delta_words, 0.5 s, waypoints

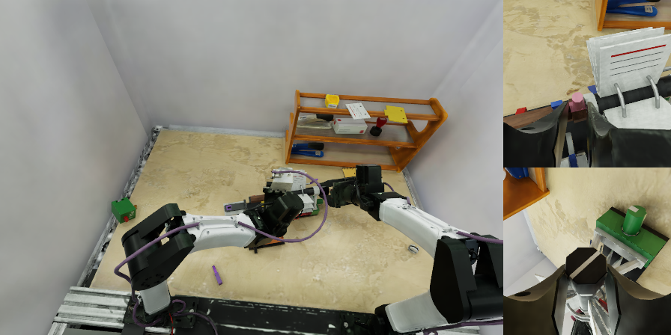R 263 709 459, -22 73 65, 12 68 -72, 38. L 92 679 427, 12 32 94, 99 -2 -11, 19. Camera 819, 1 79 62, 100 -2 0

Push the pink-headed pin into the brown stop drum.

R left 2 near 2 tipaway 0 close 15 L left 2 up 8 near 10 ccw 1 tipright 1 close 5
